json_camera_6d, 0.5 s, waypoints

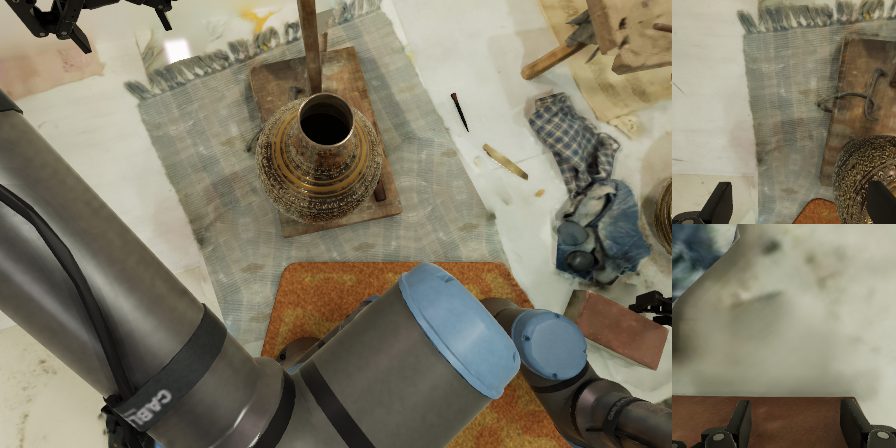R 724 214 946, -19 34 92, 90 43 2, 61. L -241 -219 466, -9 15 99, 93 -35 14, 88. Camera 932, 10 -14 -99
{"right": {"position": [0.724, 0.214, 0.946], "rotation": [0.390, -0.837, 0.384, 0.902, 0.431, 0.024], "gripper": 0.061}, "left": {"position": [-0.241, -0.219, 0.466], "rotation": [-0.360, -0.927, 0.105, 0.929, -0.345, 0.136], "gripper": 0.088}}

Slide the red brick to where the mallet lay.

{"right": {"position": [0.711, 0.263, 0.938], "rotation": [0.592, -0.705, 0.390, 0.770, 0.637, -0.018], "gripper": 0.060}, "left": {"position": [-0.241, -0.219, 0.466], "rotation": [-0.360, -0.927, 0.105, 0.929, -0.345, 0.136], "gripper": 0.088}}
